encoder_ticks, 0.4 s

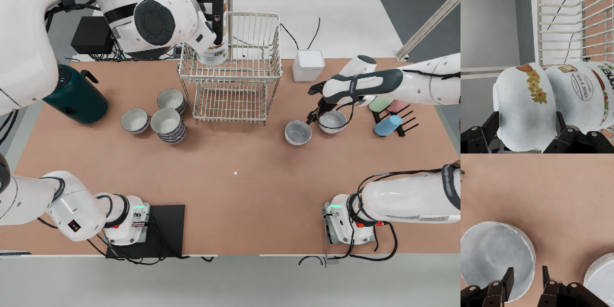R joints -10 5 21 -141 16 140 -32, 441 -402 106, -11 17 -98, 50 -84 -20, 39. L joints -43 -3 2 -108 62 149 17, 593 107 556, 88 -14 -46, -46 8 -89, 73. Camera -55 18 936, 36 1 -93, -1 -100 -2
1936,2108,2282,449,2228,3643,1684,39,1555,2016,2072,825,2749,3741,2239,73

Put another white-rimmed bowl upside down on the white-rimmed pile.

1936,2101,2282,444,2229,3643,1684,40,1550,2015,2074,827,2750,3737,2239,33
